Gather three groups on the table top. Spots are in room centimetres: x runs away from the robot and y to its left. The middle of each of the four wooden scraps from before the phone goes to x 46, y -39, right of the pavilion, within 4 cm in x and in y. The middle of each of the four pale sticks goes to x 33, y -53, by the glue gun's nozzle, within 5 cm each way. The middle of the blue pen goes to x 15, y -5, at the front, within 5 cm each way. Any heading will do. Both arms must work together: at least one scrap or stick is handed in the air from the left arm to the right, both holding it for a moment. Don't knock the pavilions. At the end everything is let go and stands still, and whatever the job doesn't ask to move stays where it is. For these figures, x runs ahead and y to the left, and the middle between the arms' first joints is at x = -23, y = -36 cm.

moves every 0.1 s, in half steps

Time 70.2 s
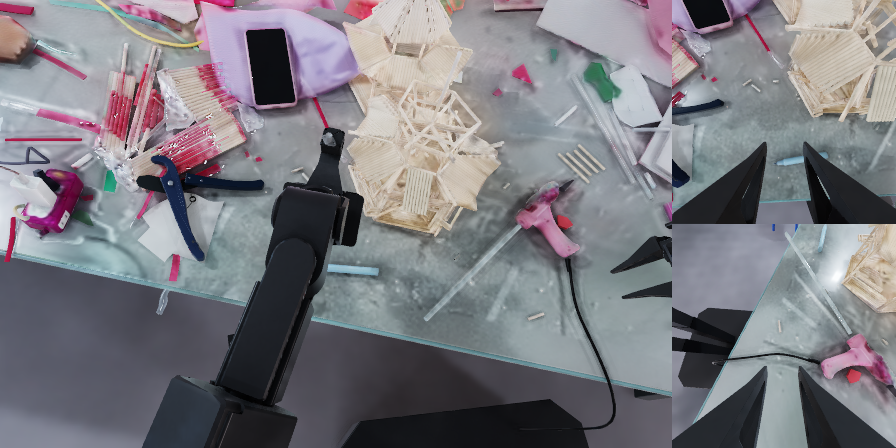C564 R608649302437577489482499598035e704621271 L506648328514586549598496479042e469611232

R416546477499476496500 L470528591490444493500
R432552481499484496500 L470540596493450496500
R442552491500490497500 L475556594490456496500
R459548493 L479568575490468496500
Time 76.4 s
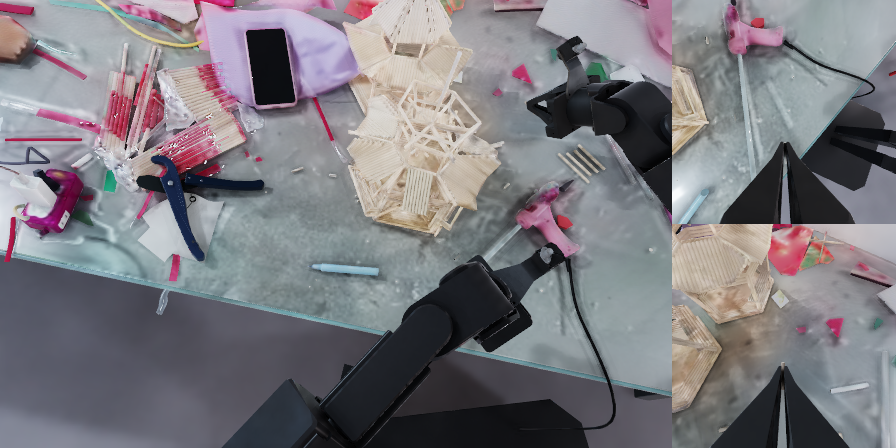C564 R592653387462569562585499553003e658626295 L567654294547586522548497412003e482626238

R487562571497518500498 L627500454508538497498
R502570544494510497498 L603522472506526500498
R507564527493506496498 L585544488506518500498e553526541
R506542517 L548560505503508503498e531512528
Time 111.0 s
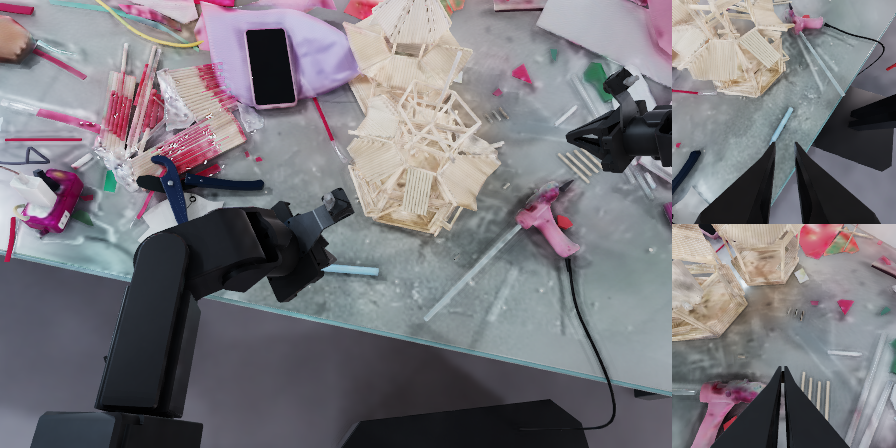C564 R605650366451572549570499572003e677630283 L506640308558577528544500410021e460593225

R433512611500540503498
R425524600499534501498
R422536594500530500498
R428562559497518497498
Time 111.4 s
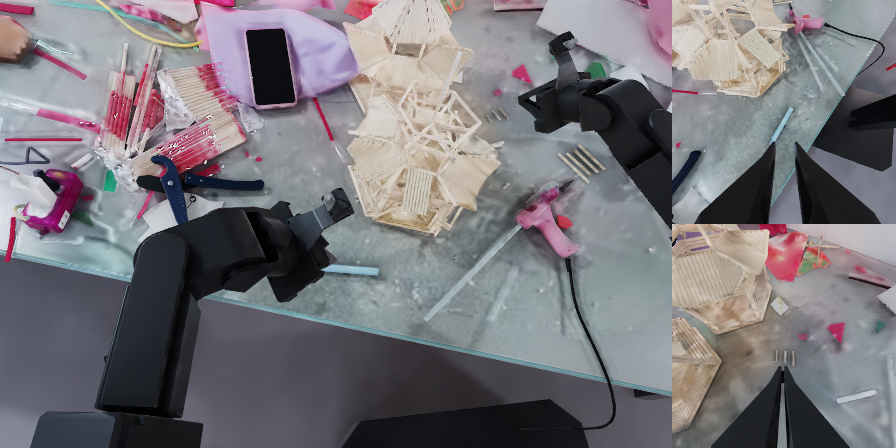C564 R587654389464568563587500549003e653626295 L506640308558577528544500410021e460593225

R438582526494508497498
R466576509496504496498
R486566503493502493498
R497542503
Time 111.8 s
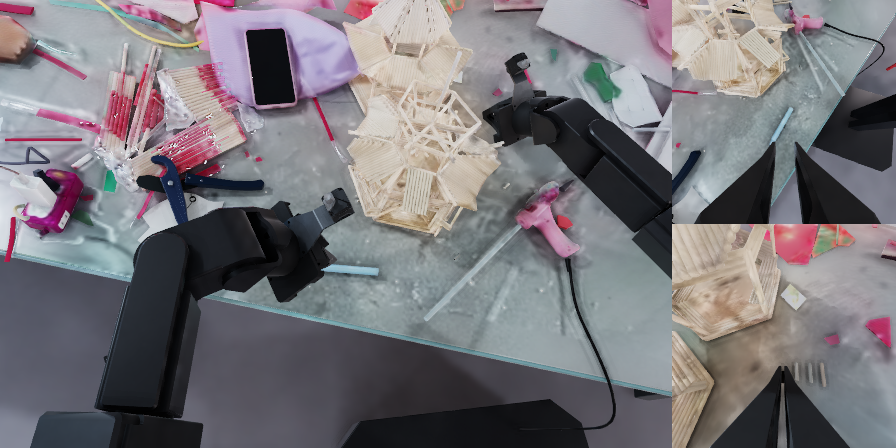C564 R579668390466570562588501547003e642623298 L506640308558577528544500410021e460593225

R503522508
R500504511
R502500510
R501498507
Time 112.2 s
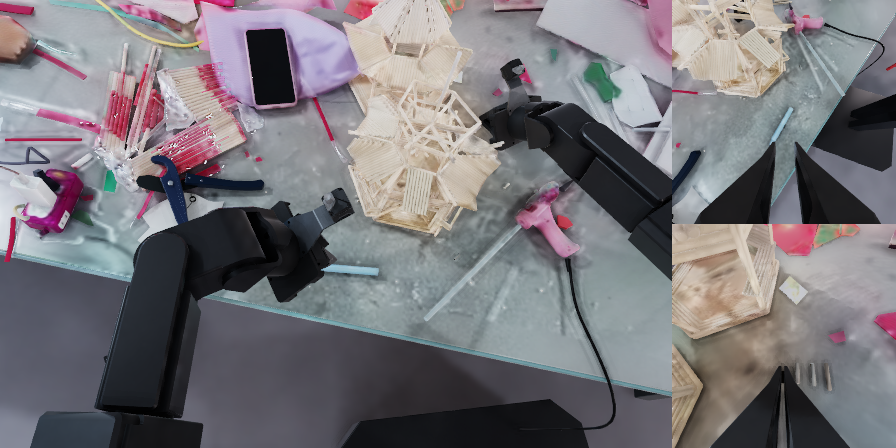C564 R579671390466570562588501547003e640623299 L506640308558577528544500410021e460593225

R501498504
R501498504
R501496504
R501498504
R503496506
R503496503
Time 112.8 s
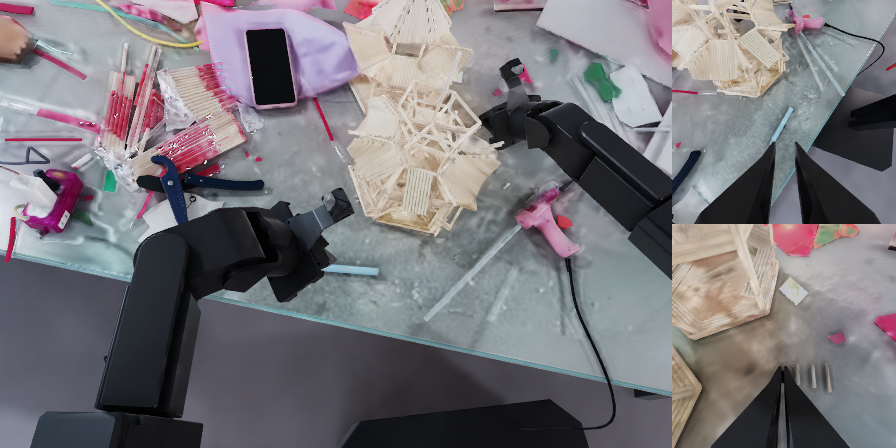C564 R579671391466570562588500547003e640622299 L506640308558577528544500410021e460593225

R503496503
R503496503
R503498503
R501498501
R503498503
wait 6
R500500500500500500514
R500500500500500500509
R500500500500500500507
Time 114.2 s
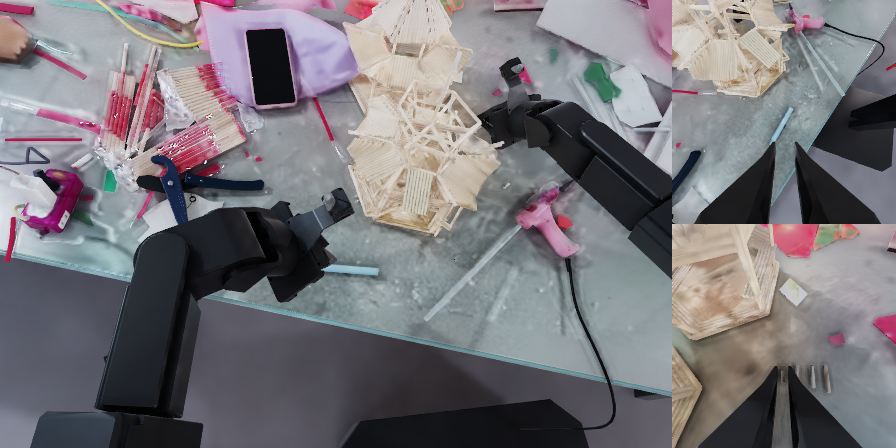C564 R579671391466570563588500547012e640622299 L506640308558577528544500410021e460593225

hold
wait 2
R507490507
R517480514
R531460517
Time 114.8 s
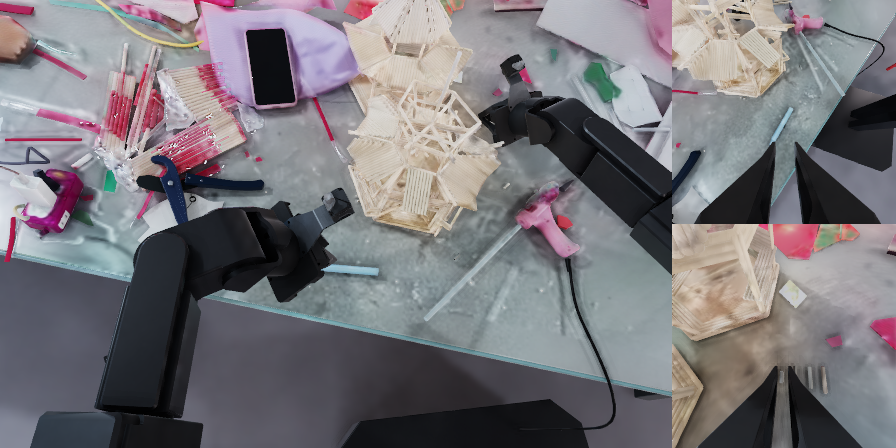C564 R581669392467572561588499548012e641621300 L506640308558577528544500410021e460593225

R540444517
R524430493501502504500
R504426465
R488420446504496507500
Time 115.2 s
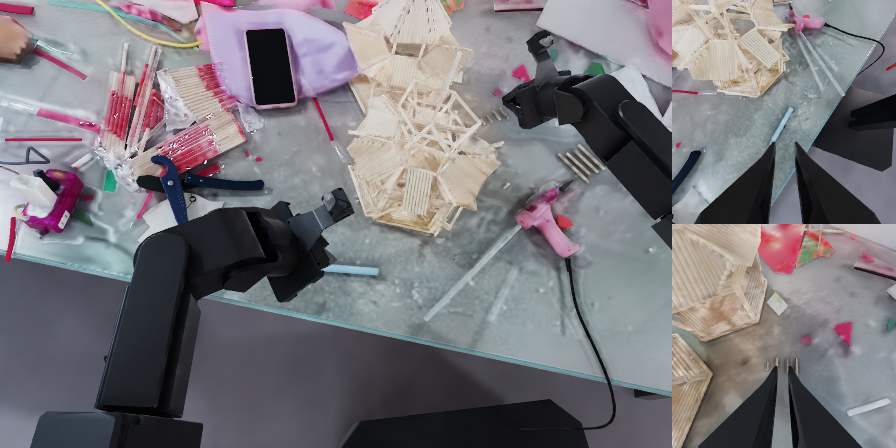C564 R586657390469573561588498547012e648623299 L506640308558577528544500410021e460593225

R494434435499496504500
R500436449
R498434462504498504500
R498454470
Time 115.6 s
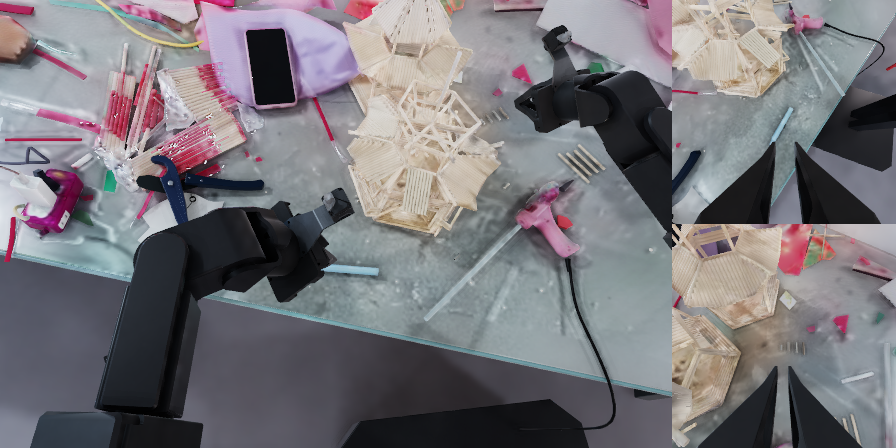C564 R586647381469575559588500547012e651627295 L506640308558577528544500410021e460593225

R501470476
R504490484
R504500490
R506502494
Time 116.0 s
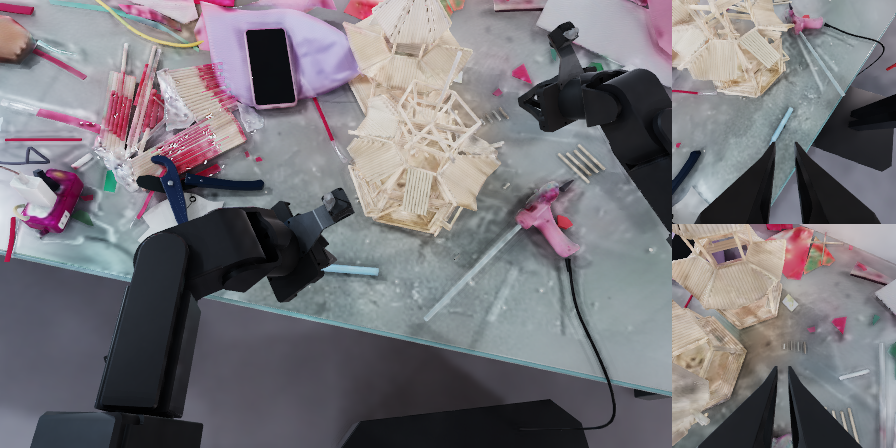C564 R585643379468574559588499548012e652628294 L506640308558577528544500410021e460593225

R506502494
R506502494
R504502493
R504502496
hold
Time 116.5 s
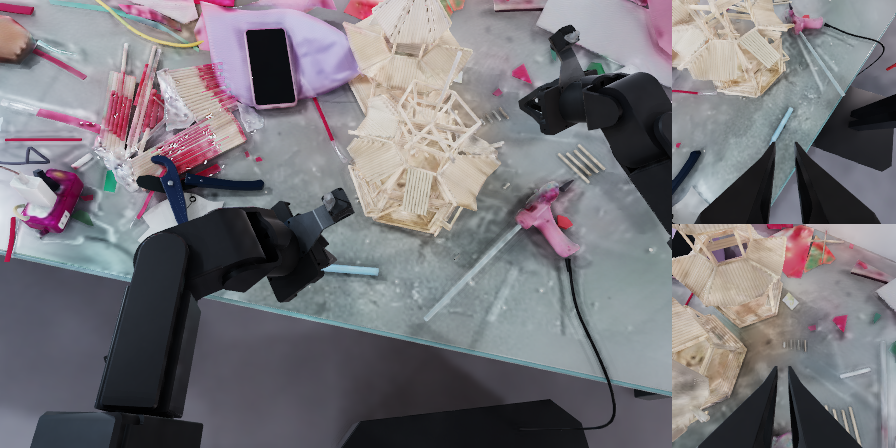C564 R586644378468574559588500548012e652628293 L506640308558577528544500410021e460593225

hold
hold
hold
hold
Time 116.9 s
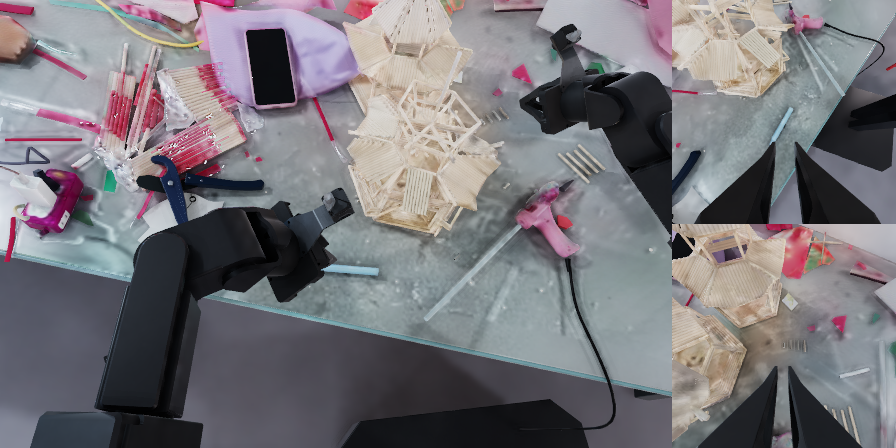C564 R586644378468574559588500548012e652628293 L506640308558577528544500410021e460593225

hold
hold
hold
hold
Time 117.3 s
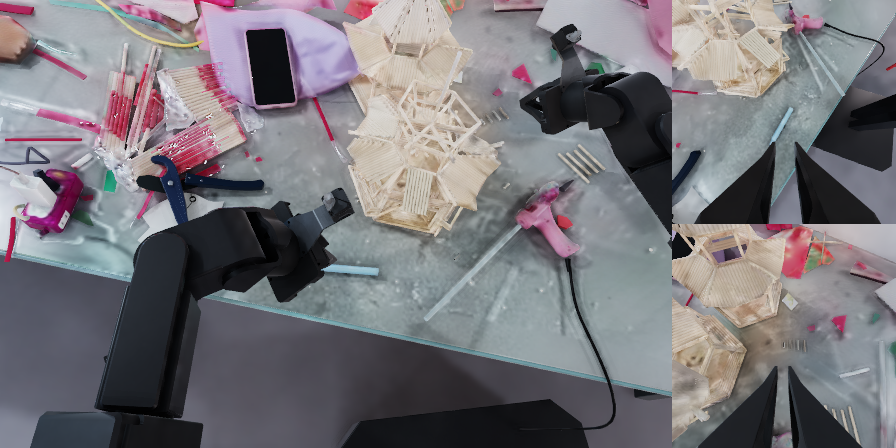C564 R586644378468574559588500548012e652628293 L506640308558577528544500410021e460593225

hold
hold
hold
hold
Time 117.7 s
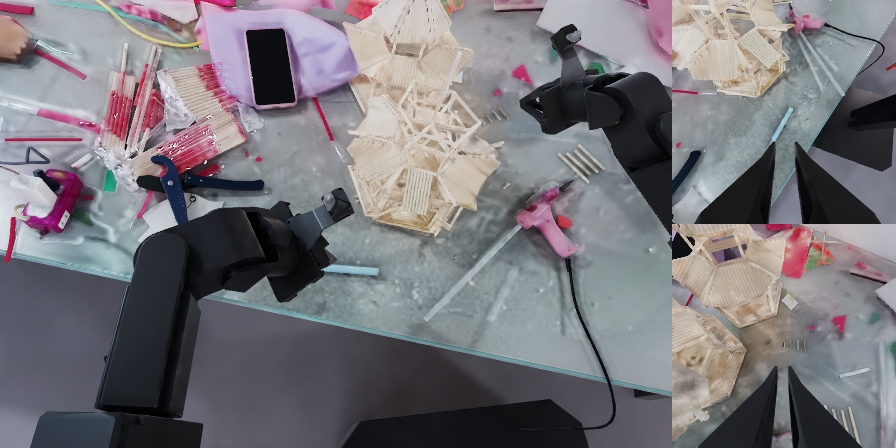C564 R586644378468574559588500548012e652628293 L506640308558577528544500410021e460593225

done
